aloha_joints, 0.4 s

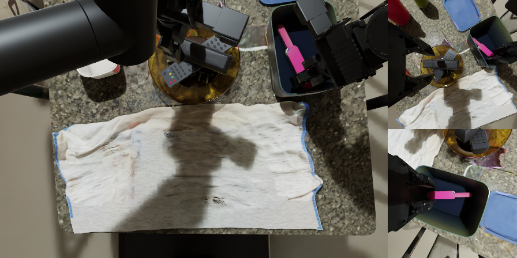R joints -79 -46 93 -80 -114 70 -30, 443 -260 38, 1 0 -100, 44 -90 0, 42. L joints -98 16 -113 -82 30 35 -58, 496 16 125, -5 -12 -99, -93 38 0, 61. Camera 287 -3 857, 4 0 -100, 1 -100 0
[-1.709, 0.285, -1.971, -1.440, 0.532, 0.611, -1.019, 0.57, -1.382, -0.798, 1.632, -1.395, -1.991, 1.222, -0.526, 0.39]

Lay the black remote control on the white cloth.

[-1.678, 0.270, -1.969, -1.405, 0.519, 0.598, -1.014, 0.56, -1.404, -0.811, 1.625, -1.410, -2.036, 1.246, -0.562, 0.39]
